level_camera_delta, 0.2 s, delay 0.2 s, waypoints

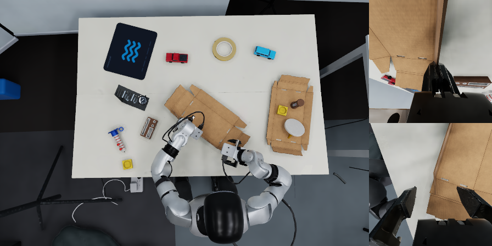R 186 1150 1, -47 87 18, 33 -2 94, 80. L -15 1182 137, -13 95 27, -60 14 -79, 2. Camera 1222, 0 99 11, 100 0 0

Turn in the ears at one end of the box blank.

R493501495499500501500 L499498493491506508498
